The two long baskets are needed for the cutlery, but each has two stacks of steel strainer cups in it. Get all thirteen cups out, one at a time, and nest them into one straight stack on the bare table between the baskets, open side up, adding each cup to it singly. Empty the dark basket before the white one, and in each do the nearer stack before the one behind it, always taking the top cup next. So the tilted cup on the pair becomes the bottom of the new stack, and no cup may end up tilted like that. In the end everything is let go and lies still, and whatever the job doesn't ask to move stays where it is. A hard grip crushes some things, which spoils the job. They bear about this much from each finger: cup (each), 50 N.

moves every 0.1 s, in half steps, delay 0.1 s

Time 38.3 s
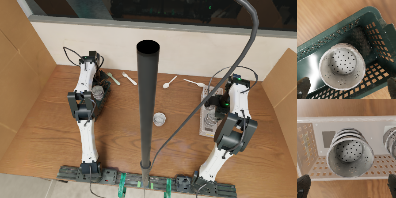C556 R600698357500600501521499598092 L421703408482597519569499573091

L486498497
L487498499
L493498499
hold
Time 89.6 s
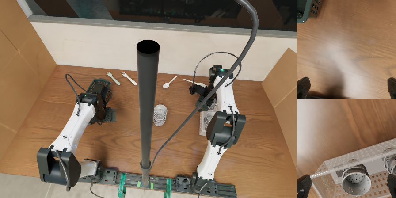C556 R584693365491600503544502590091 L446693342496599515599501515091

R592538464503444508500
R569548467503458508500
R539546480503470508500
R518538487501480507500
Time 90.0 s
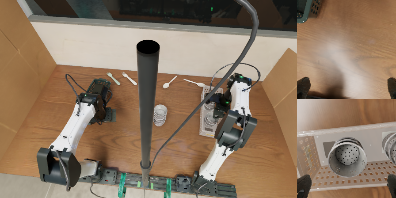C556 R600700358489599500527503596091 L446693342496599515599501515091

R503520497503486506500
R499508499503492506500
R497500500503494506500
R497500500503496506500
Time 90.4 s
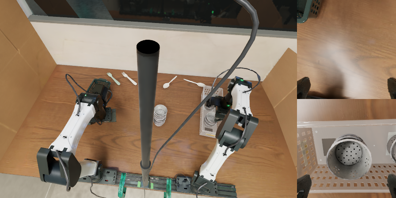C556 R600703358489599499522503597091 L446693342496599515599501515091

R496498501503496506500
R496498501503496506500
R496498501503498506500
R496500501
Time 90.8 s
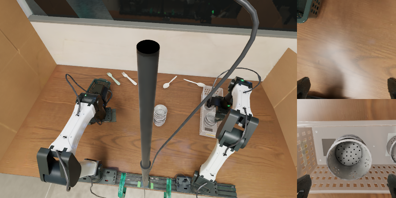C556 R600703358487599500521503598091 L446693342496599515599501515091

hold
hold
hold
hold
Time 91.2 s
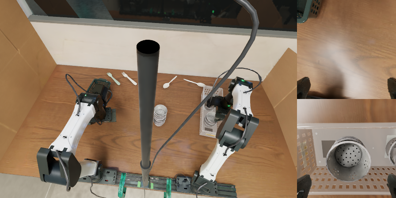C556 R600703358486599501521502598091 L445693342496599515599501515091

R501510499
R501518499
R503534497
R504546499
